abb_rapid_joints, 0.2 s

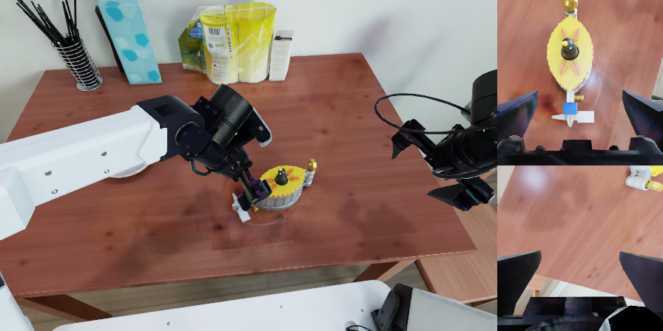R joints -26 67 65 -69 -8 33, 230 -373 192, 34 3 -94, 77 57 29, 88. L joints -53 109 93 -44 10 18, 278 -80 153, 17 -48 -86, -94 -33 0, 88. Camera -35 -37 623, 59 -6 -80, -11 -99 0
T_ROB_R: MoveAbsJ [-25.6,67.4,65.0,-69.4,-8.4,32.6], vmax, fine, tool0;
T_ROB_R: g_MoveTo 87.5;
T_ROB_L: MoveAbsJ [-52.7,109.0,92.7,-44.0,9.5,17.7], vmax, fine, tool0;
T_ROB_L: g_MoveTo 87.6;

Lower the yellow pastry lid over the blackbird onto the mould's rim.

Stop;
